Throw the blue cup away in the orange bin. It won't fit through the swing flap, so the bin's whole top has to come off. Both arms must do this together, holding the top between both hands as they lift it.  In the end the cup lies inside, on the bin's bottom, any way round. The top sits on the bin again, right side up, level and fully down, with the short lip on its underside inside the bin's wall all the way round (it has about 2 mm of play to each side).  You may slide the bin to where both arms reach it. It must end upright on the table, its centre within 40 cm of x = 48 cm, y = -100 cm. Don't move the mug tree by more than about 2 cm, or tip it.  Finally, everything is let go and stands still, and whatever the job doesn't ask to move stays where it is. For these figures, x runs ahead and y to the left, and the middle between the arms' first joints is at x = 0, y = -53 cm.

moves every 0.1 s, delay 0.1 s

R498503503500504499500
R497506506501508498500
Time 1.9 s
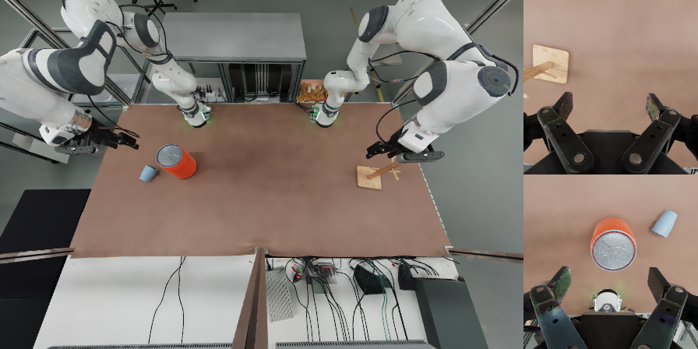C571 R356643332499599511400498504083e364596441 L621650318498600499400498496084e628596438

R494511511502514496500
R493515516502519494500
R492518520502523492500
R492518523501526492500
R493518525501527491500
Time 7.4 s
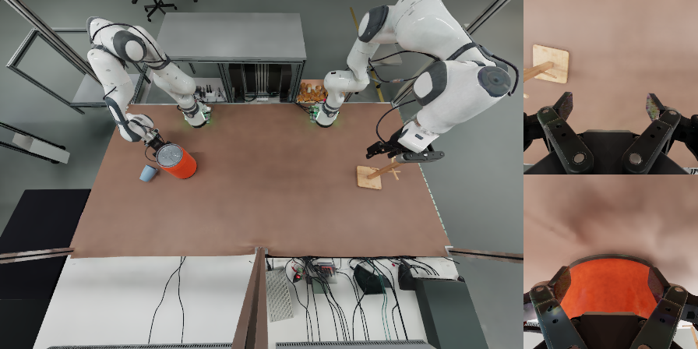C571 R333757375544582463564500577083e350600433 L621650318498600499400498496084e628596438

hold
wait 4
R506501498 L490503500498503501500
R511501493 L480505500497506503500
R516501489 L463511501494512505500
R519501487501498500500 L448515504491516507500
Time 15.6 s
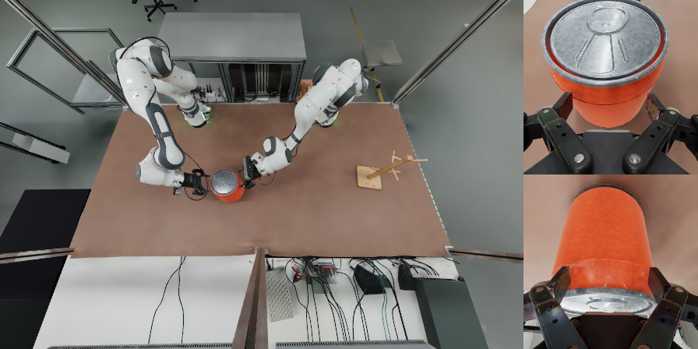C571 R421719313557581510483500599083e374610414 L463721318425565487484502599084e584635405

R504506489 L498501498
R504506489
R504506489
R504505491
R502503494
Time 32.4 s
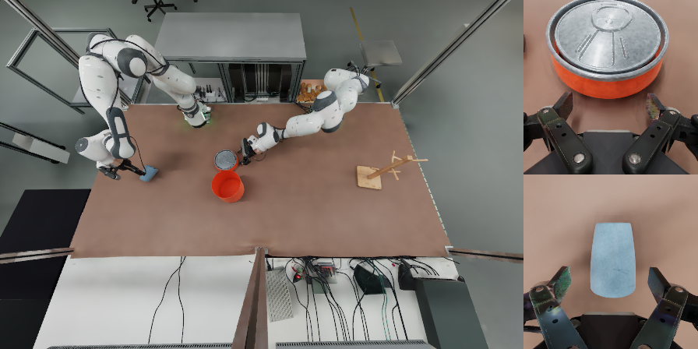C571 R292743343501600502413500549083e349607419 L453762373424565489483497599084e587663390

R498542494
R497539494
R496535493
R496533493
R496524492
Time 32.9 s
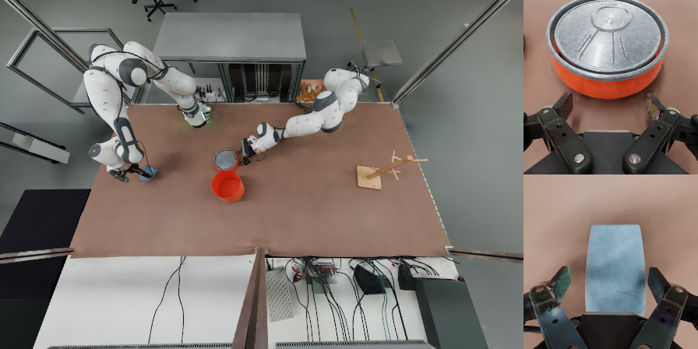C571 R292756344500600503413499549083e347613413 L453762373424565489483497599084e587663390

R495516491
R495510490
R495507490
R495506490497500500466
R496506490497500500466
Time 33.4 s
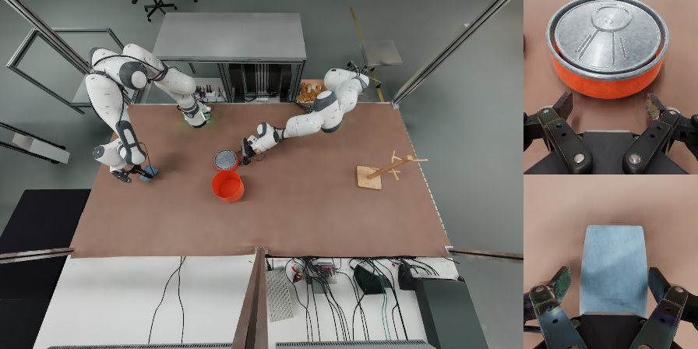C571 R292759344500600502413499549083e346614411 L453762373424565489483497599084e587663390

R496507492498500500467
R497507495499501500478
R498507495500500500478
R498507495500500500478
R498507495
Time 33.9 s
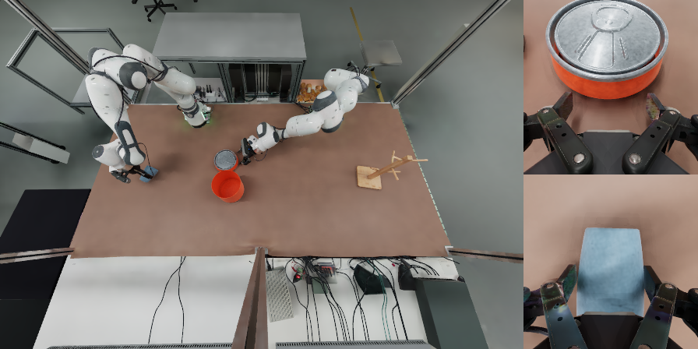C571 R292759343501600500413501550072e346614411 L453761373424565489483496599084e587663390

R498507495
R498507495
R498507495
R498507495
R498507495
R498507495
R498507495
R498507495
R498507495
R498507495
R498507495
R498506495
R498507495
R498507495
R498507495
R498507495
R498495495
R498484495
R501462496
R505443499
R512425503
R517413506
R527411508
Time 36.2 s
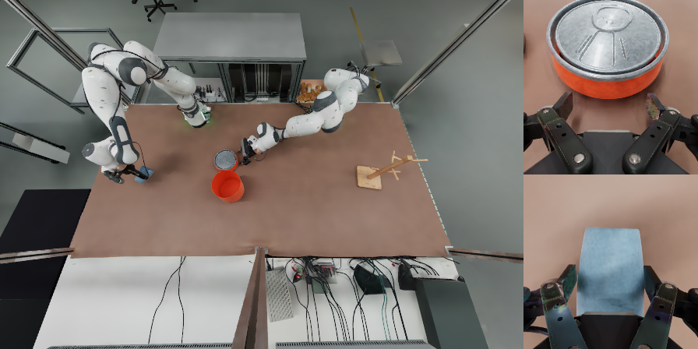C571 R292747338502600499413502549072e348611416 L453761373424565489483496598084e587663390

R533415509502502501490
R544426509502503502490
R552437509503504502490
R561453509503505502490
R568466508503505502490
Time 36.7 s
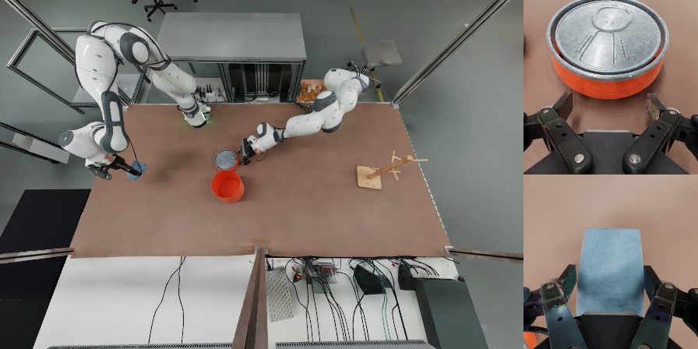C571 R305719334503600498413503550072e355600430 L453761373424565489483496598084e587663390

R572479508503506502490
R574487508503506503490
R573491508503506503490
R571491507502506503490
R570490507502506503490
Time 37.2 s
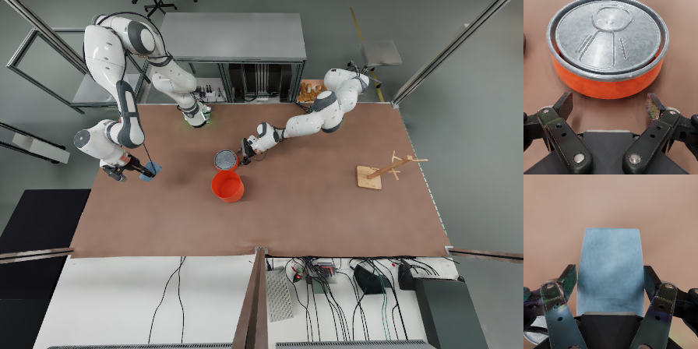C571 R334712329504600499416504554072e361597436 L453761373424565489483496598084e587663390

R568489507502507504490
R567489506502507504490
R567489505502507504490
R565488503502506504490
R564487500501506504490
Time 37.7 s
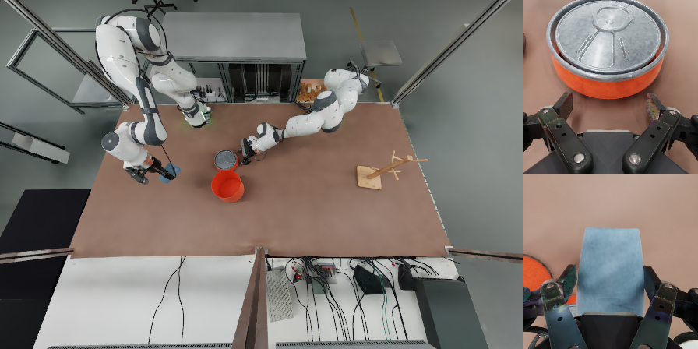C571 R364711325505600499420504559072e366597436 L453761373424565489483496598084e587663390

R563487497501506505490
R562488494501507505490
R563491492502507505490
R563493489502507505490
R562494487502507506490
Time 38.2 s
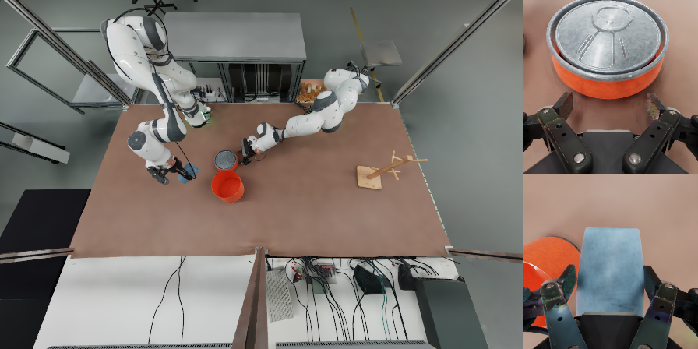C571 R393707323506600499423505564072e371598435 L453761373424565489483496598084e587663390

R562494486501507506490
R563494485501506506490
R563494484501506506490
R563493484501507506490
R563493483500507506490
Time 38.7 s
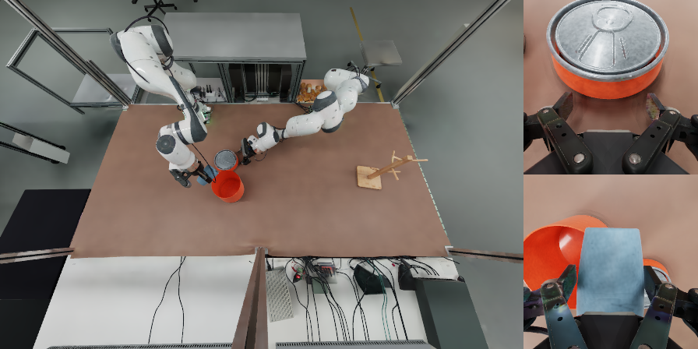C571 R421706319506600501427504568072e379603427 L453761373424565489483496598084e587663390

R556502483500507506490
R548511484499506506490
R528520487499505506490
R510525490499504506490
R498517493499503506490
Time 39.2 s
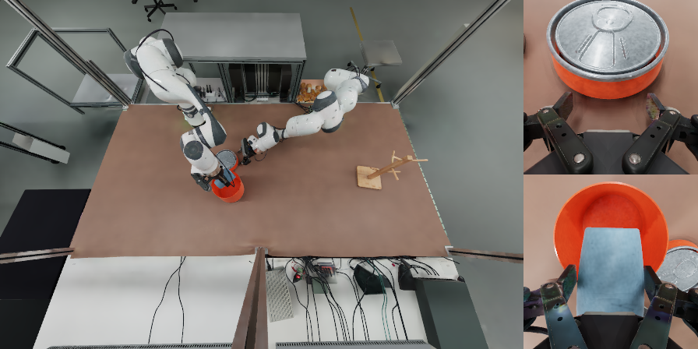C571 R443709315506600502430503571072e387610418 L453761373424565489483496598084e587663390

R493506494498503506490
R492496495497503506490
R492492495497503505490
R492492496497503505490
R491493498497503505490
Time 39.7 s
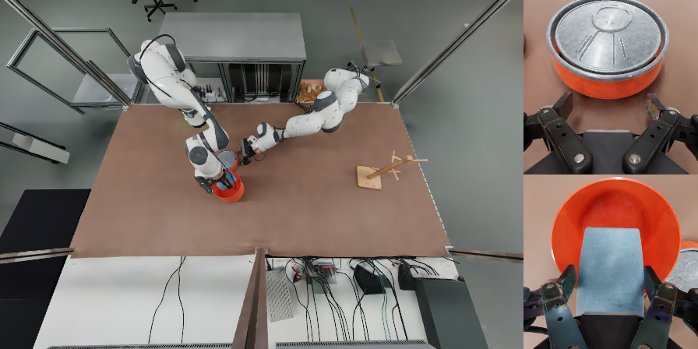C571 R444714314505600503431502572072e389613415 L453761373424565489483496598084e587663390

R492494500498502505490
R495495502499501503490
R497496503
R497497503
R497499503
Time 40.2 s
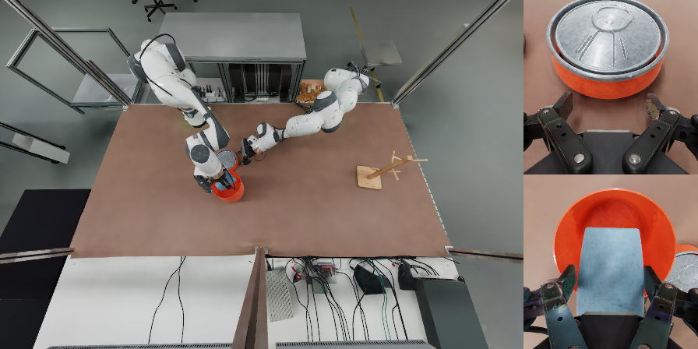C571 R443712313501600500432501573072e389613416 L453761373424564489483496598084e587663390

R498500502
R499501502
R499502502
R499502502
R499502502
R499502502
R500501501
hold
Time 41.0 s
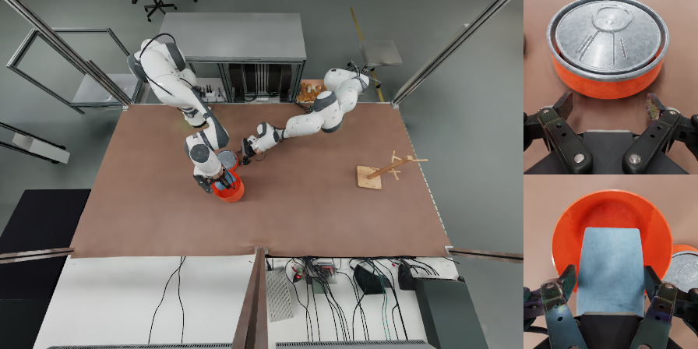C571 R442712313501600501432500573073e389612416 L453761373424564489483497598084e587663390

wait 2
R500510500
R500521500
R500536499
R501549498
R502557496499500501490
R502561494
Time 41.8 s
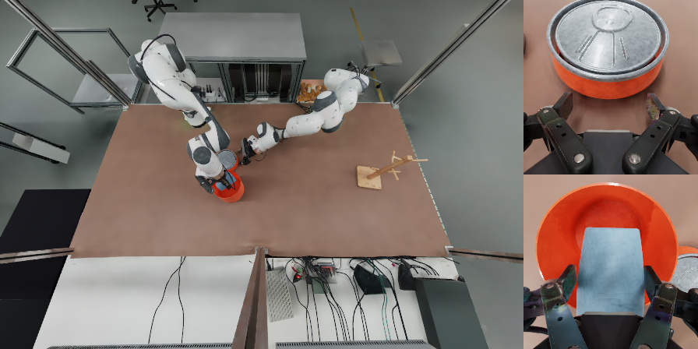C571 R441721315501600501432500573073e389613415 L453761373424564489483497598084e587663390

R503561493
R503560493
R503555493
R503551493
R503542493
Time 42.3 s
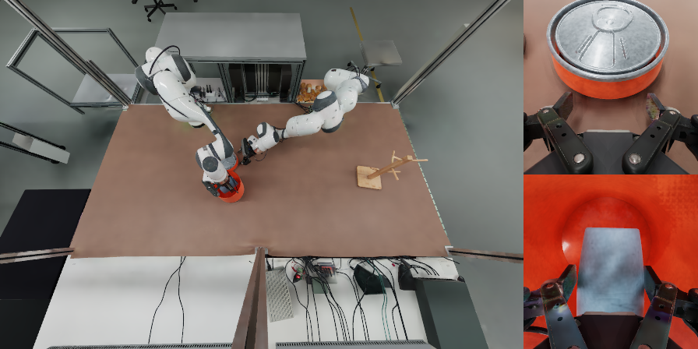C571 R441742315500600501431499573073e393620409 L453761373424564489483497598084e587663390

R503536493
R503530493
R503527492
R503519492
R503513492
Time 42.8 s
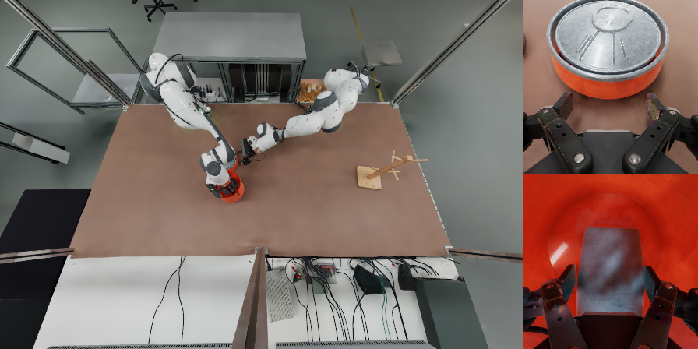C571 R441754315500600501431499573073e395625405 L453761373424564489483497598084e587663390

R503508492498501500514
R503505491498501500511
R503505492499501500511
R503505494499501500506
R503505494
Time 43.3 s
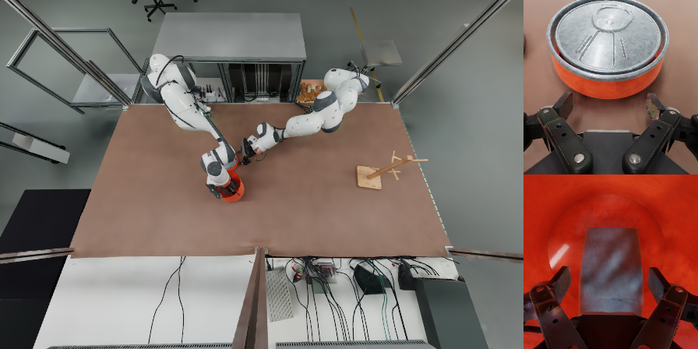C571 R441756315500600500432500573083e395626405 L453761373424564489483497598084e587663390

R502504495
R502503496
R501501498
hold
hold
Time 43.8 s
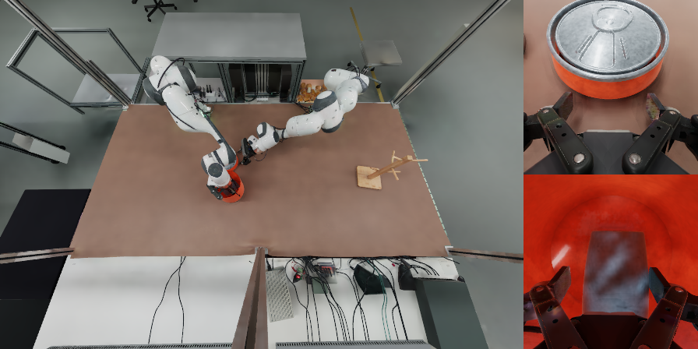C571 R442757313500600499432500573083e396628404 L453761373424564489483497598084e587663390

R499498501
R499498501
R499499501
R499499502
R499499502
R499499502
R499499502
R499499502
R499499502
R499499502
R499499502
R499499502
R499499502
R499499502
R499488502
R499477502
R499460502
R499447502
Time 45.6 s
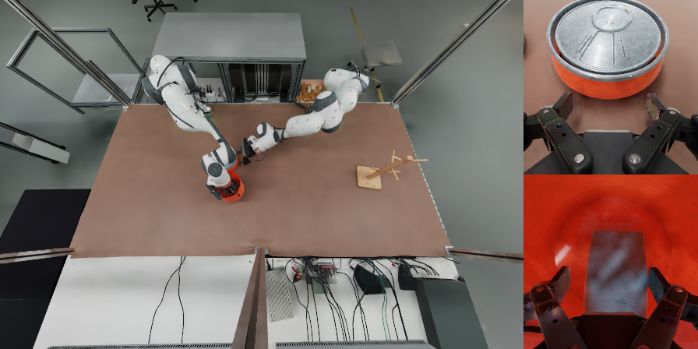C571 R442754313500600499432500573083e395626405 L453761373424564489483497598084e587663390

R499440503
R499438504
R499440504
R500443503
R501444503
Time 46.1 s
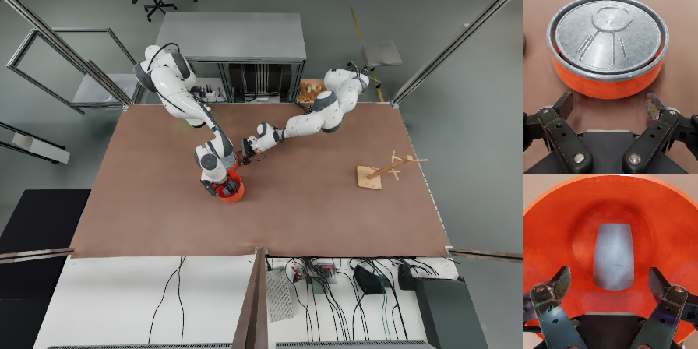C571 R442731313499600499432500573083e392617412 L453761373424564489483497598084e587663390

R502445501
R498446505502501498500
R494448510502502496500
R481466526504506492500
R471483541506509488500
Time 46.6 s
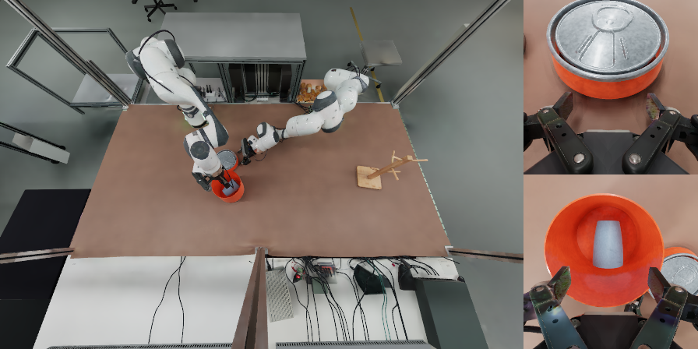C571 R439710315499600499433500574083e387609420 L453761373424564489483497598084e587663390

R460499555508512486500
R454507562507512484500
R453508565506511483500 Le498495502
R453507566505511483500 Le498495502
R454505565505511483500
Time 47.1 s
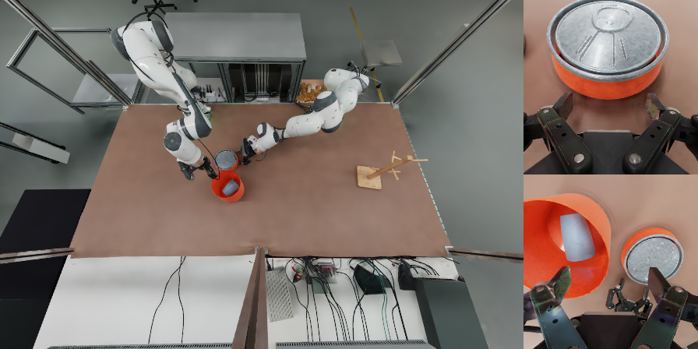C571 R424710333513599508446500584083e378600433 L453761373424564489483497599084e587663390

R456504563504512484500 L501501502
R458507560503512483500 L500501503
R459511558503513483500 L500500504
R466527548502512483500 L500499504
R472541538502513484500 L501498502
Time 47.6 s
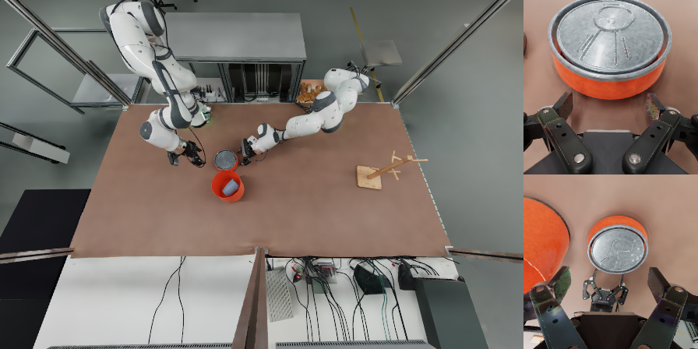C571 R406714356532594513461500592083e368594450 L452762373424564489482496598084e586664391

R484556522501511486500 L502497501
R493566509501510488500 L502496499
R498572498501509490500 L500497498
R500578490502508492500 L499499498
R501580487502507493500 L497501498
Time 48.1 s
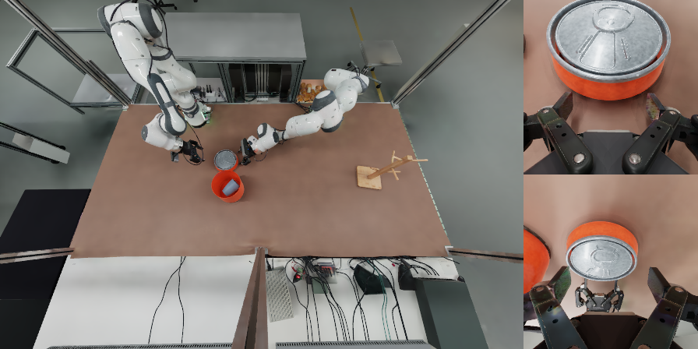C571 R401734368549587511475501597083e367595447 L452762373424564489483496598084e586663391

R503579486502507493500 L495503498
R512566484501505494500 L494504497
R521553484500504496500 L492504495
R526536484498503497500 L492503494
R527523485497502498500 L493502495
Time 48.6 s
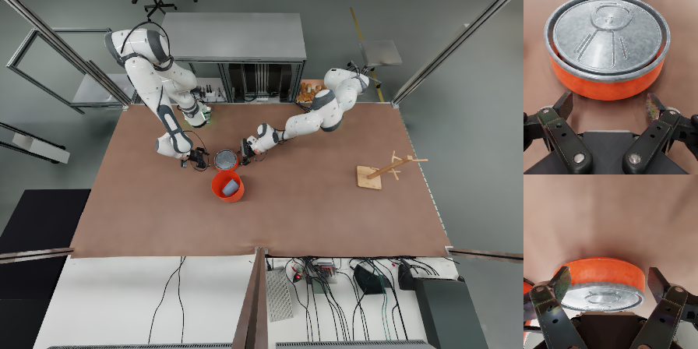C571 R404758369555583513482497598083e373603425 L452762373425565490484496599084e585662391

R519512486496501498500 L494501495
R511506486496501499500 L495501496
R506503486496501499500 L496502496
R504503487496502499500 L496502496
R504504488496502499500 L496502497
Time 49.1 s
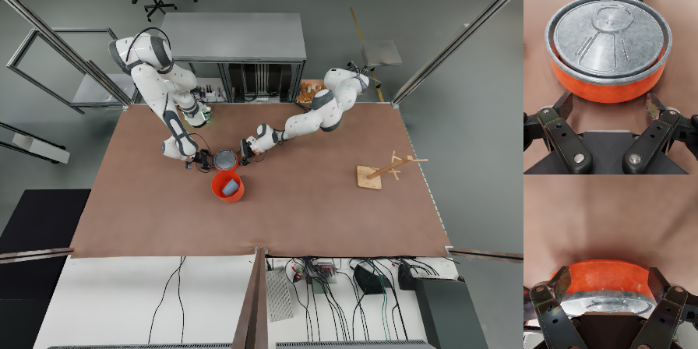C571 R409761368555582513482497598083e376606420 L451762372424565490484497599084e584662392

R504504488496502499500 L497502498
R503504491497501499500 L498503499
R502504494 L499503500
R501504496 L500504500
R500503498 L500503500
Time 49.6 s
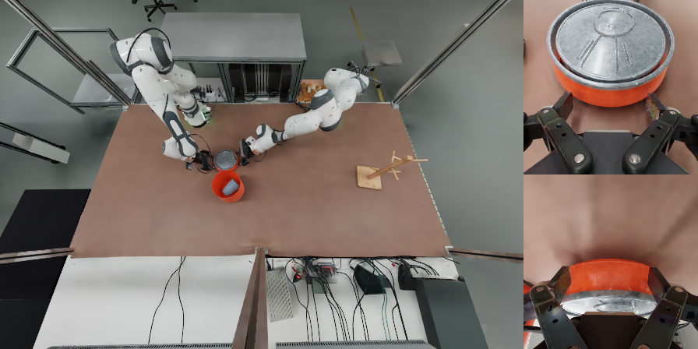C571 R410762366556582510483500599083e376606420 L450762372424564489484497599084e584662392

R499502499 L500503500
L500502500
hold
R499498500
R500498500
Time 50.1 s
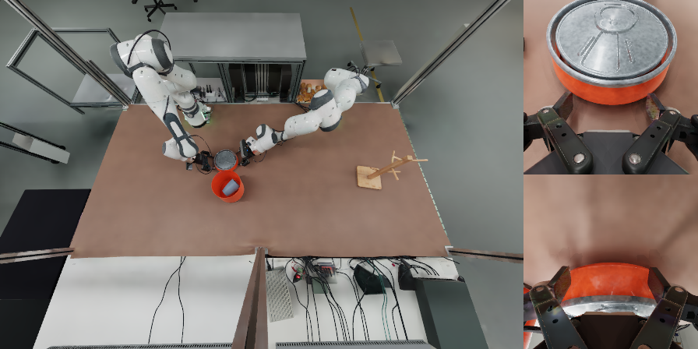C571 R410763365556582510483500599083e376607419 L451763372425565489483496598084e584663392

R500498500
R500498501
R500498501
R500498501
R500498501
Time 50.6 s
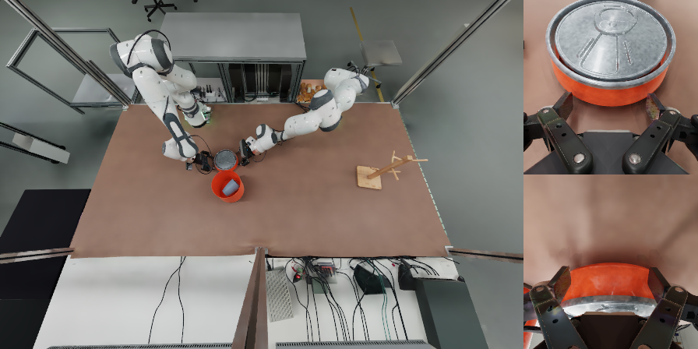C571 R410763365556582509483500599083e376607418 L450763372424565489483496598084e584663392

R500498501
R503498501 L498501499
R506498502 L496500498499500500500
R508498502 L493500498498500500500
R509498502 L491500499
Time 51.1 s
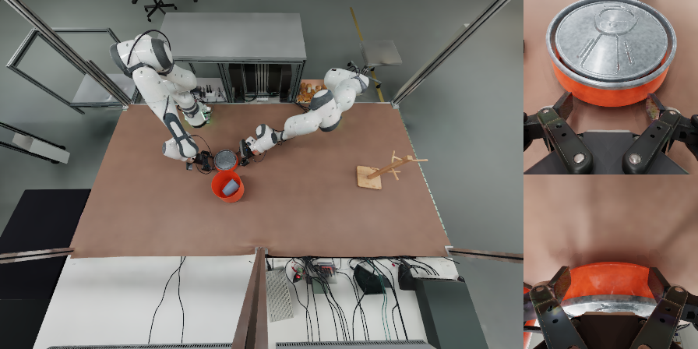C571 R410763366556582510483500599083e376607419 L450763372424564489483497599084e583663392

R509498502 L490501499497500499500
R509499502 L490502498497500499500
R506499501 L493502498497500499500
R505499501 L496502498
R505499501 L497502499
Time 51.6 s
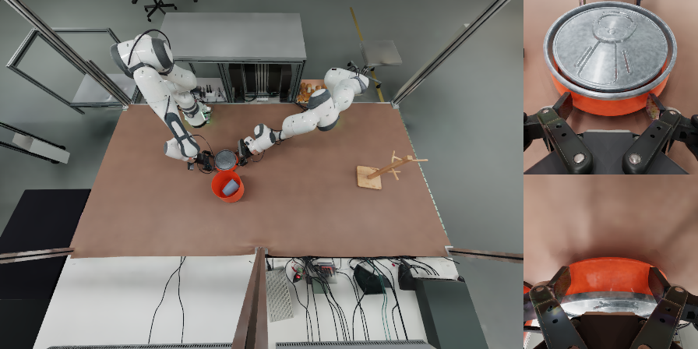C571 R412763366557582510483500599083e376607419 L447762371424564488483499599084e581664394

R505499501 L497502499
R505499501 L497502499
R505499501 L497502499
R506499501 L497502500
R506499502 L497502500
R506499502 L497502500
R506499502 L497502500
R506499502 L497502500
R506499502 L497502500
R506499502 L497502500
R506491502 L496494499
R506483501 L495486499
R506474502 L495478499
R506467503 L495469500
R505459506 L495458503
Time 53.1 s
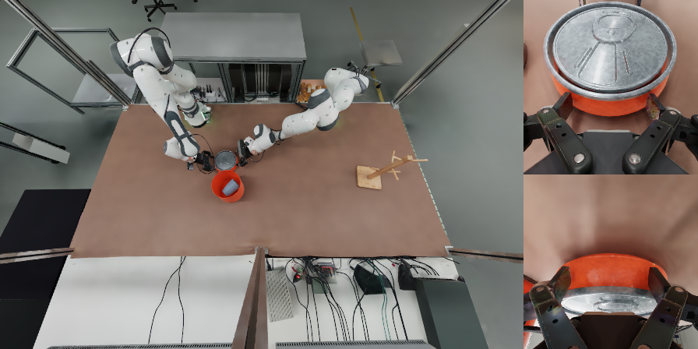C571 R413761364556582508483502599083e376606421 L447762370425564487482499598084e581663395

R504453509 L495449505
R504446512503499499500 L496441507
R507441514504499499500 L498435509500503499500
R508438516504499499500 L500432511500503499500
R510437516504499499500 L501430511500503499500
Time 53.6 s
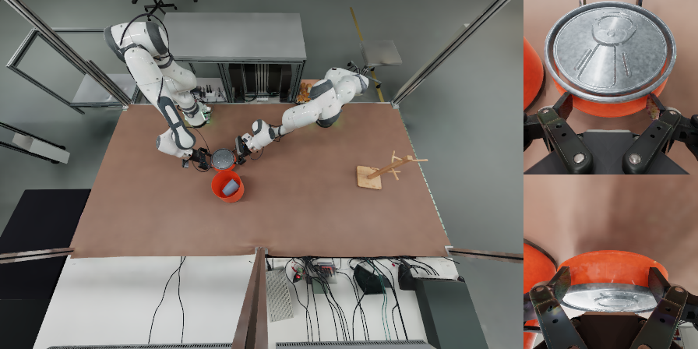C571 R411746362555583506484504599083e373599433 L445748368424564485481500598084e580652398

R510437517504499499500 L501431512500503499500
R510439517505499499500 L501432513
R510440517505499499500 L501433514
R510441517505499499500 L501433514
R510443513505499499500 L501434510
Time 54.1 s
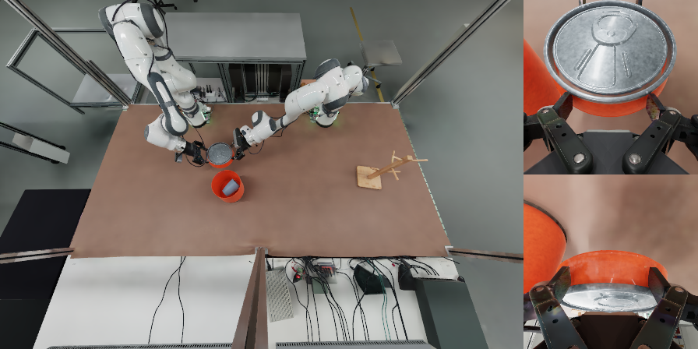C571 R411724362556583505484504599083e368594450 L446727367424564485482501598084e582634406

R511444508505498499500 L502435505
R515455494505498500500 L505447491
R518467480505498500500 L508458478
R517482482505497501500 L508473480e512486505
R517494474505497501500 L508484473e510496496
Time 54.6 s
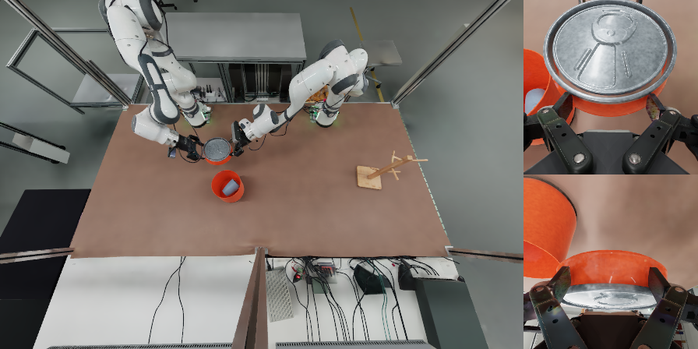C571 R413706359558582504486505599083e365593459 L447710364424564486484502599084e585622415

R517503467506497502500 L508490466
R515507471506497503500 L506493471
R515508464506498503500 L506494464
R515509460506498503500 L506495459
R512508467505498503500 L503496466
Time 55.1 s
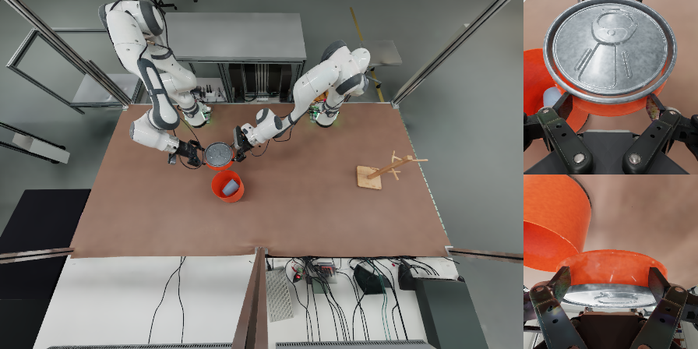C571 R417704348558581505485505599083e367594451 L451707353425564486483502599084e588621413

R513507463505498502500 L503496462
R513507460505498503500 L503497459
R511506468505498503500 L501496466
R512506464505499503500 L502496462
R513507461505499503500 L503497459
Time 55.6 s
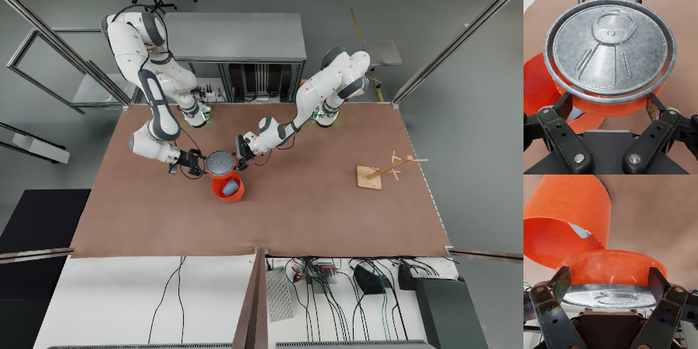C571 R420704335558581505484505599083e370597438 L455707340425564486483501599084e589624409

R511507468505499503500 L501497466
R512507464505498503500 L502497462
R513507461505498503500 L503497460
R511507467505498503500 L501497466
R511511469505498503500 L501500467
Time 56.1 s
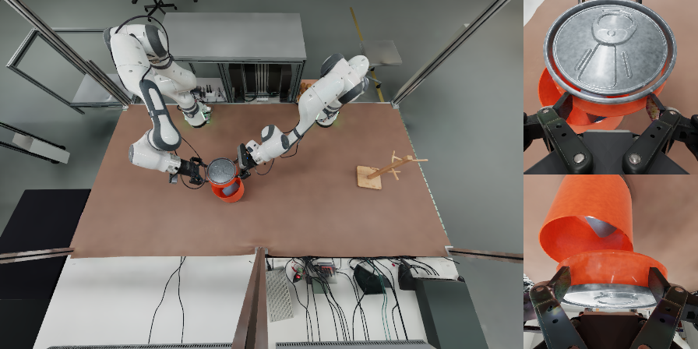C571 R423704322558581505485505599083e372601428 L458707327425564486483501599084e590628405

R509514472505498503500 L499504471
R508515475505499503500 L498505473
R506518482505499503500 L496508480
R505520488505499503500 L495509486
R504519493505499503500 L494509491
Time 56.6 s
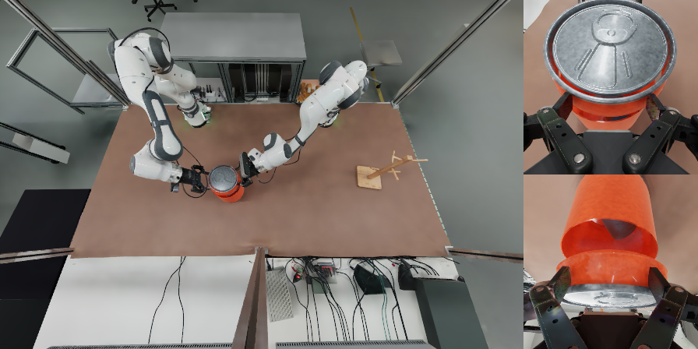C571 R426707312558581506484505599083e374606419 L460710318425564486483501599084e589633401

R504518496504499503500 L494507493
R504516497504499503500 L494505495
R504516498504499502500 L494504495
R504516498503499502500 L494504496
R504516499503499502500 L494503496
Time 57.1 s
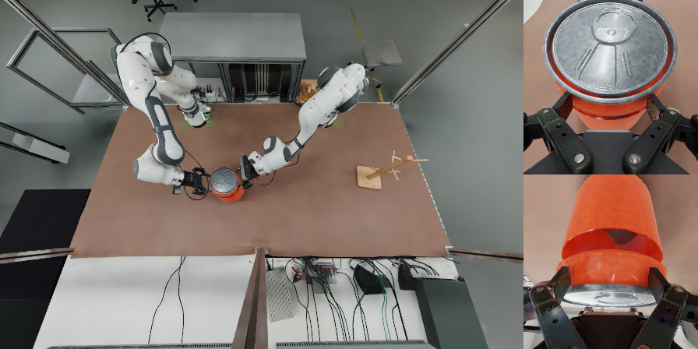C571 R426711311558581507484503599083e375608416 L460715316425565487483499599084e589636400

R504514498503499502500 L494500496
R504511498502499502500 L494498496
R504509498502499502500 L494496496
R504508498502499502500 L494495496
R504508499502498502500 L494494496
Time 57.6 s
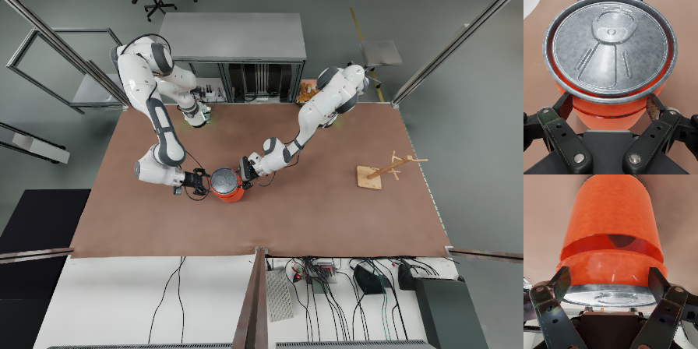C571 R426713311558581507485502599083e375609416 L460716316425565488483499599084e588637399

R504508499502498502500 L494494496
R504508499502498502500 L494494496
R504508499502498502500 L494494497
R504508499502498502500 L494494497
R504508499502498502500 L494494497
R504508499502498502500 L494494497
R504508499502498502500 L494494497
R504508499502498502500 L494494497
R504511498502498502500 L494495496
R504514497502498502500 L494495495
R504515497502498502500 L494495495
R504517496502498502500 L494494494
R504515497502498502500 L494494494
R504514497 L494493495
R505512498 L494493495
R505510498 L495493496
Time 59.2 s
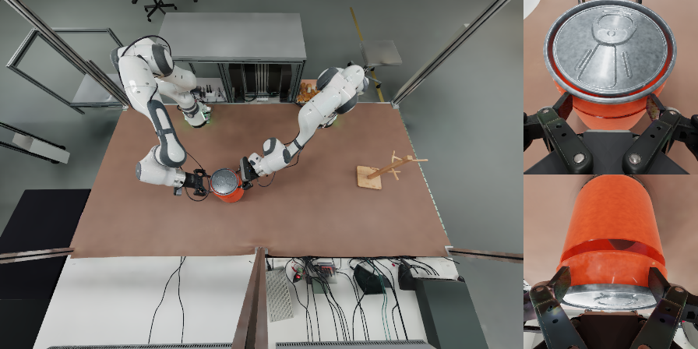C571 R425714311557582507484502599083e375610415 L460717316425565488483499599084e588638399

R505510498 L495493496
R505509498 L495493496
R505509498 L495493496
R505509499 L495493496
R505510499 L495493496
R505510499 L495493496
R505510499 L495494496
R505510499 L495493496
R505510499 L494493496
R505513499 L494496496
R505516499 L494499496
R505516499 L494499496
R505518499 L494500496
R505518498 L494500496
R504518498 L494500496
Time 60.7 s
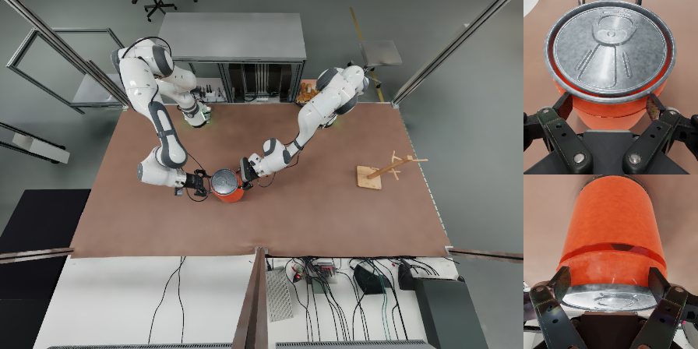C571 R425716311557582508485502599083e376610414 L460718316425565488483499599084e588639399

R504518498 L494500496
R505517498 L494500496
R505514498 L494498496
R506511498 L495498496
R506510499 L495498496
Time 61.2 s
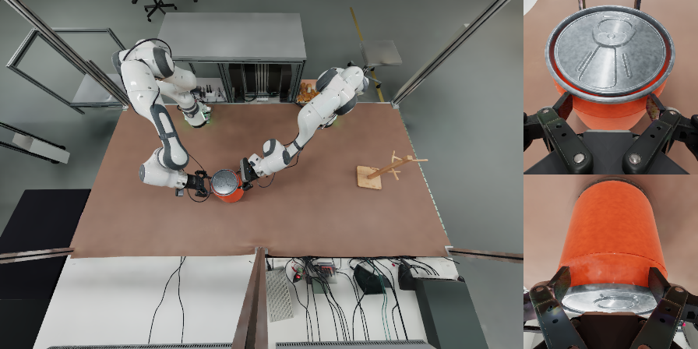C571 R425719311556582508484501599083e376611413 L460719316425565488483499599084e588639398

R506509499 L495498496
R506509499 L495498496
R506509499 L495498496
R506509499 L495498496
R506509499 L495498496
R506509499 L495498496
R506509499 L495498496
R506509499 L495498496
R506509499 L495498496
R506509499 L495498496
R497509497 L504497498
R489508495 L512497499
R475500493 L526489502
R461492490 L540482505
R451485489 L552478507
R445481489 L559475511501499497500
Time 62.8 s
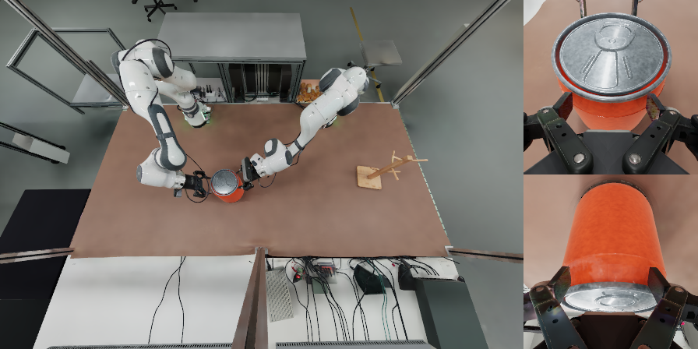C571 R422717309557582508484502599083e375611413 L462716315422562488484500599084e591638397

R450484493 L556478513501499496500
R457488497502499503500 L550483515501499495500
R468496501502498504500 L538493515501499495500
R476502503502498504500 L529500513501499495500
R480506504502497505500 L522504510501499496500
